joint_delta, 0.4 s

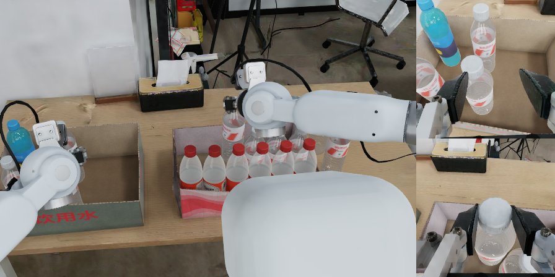R joints 61 63 -88 93 145 -10 54, 699 -52 301, 81 6 -58, 7 -100 1, 32. L joints -50 -13 73 -115 -128 27 -58, 588 374 259, 78 15 -61, 19 -98 0, 52. Camera -178 116 986, 73 -8 -67, -11 -99 0

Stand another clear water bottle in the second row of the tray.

R482504501517503519511468 L501519503503509519519501
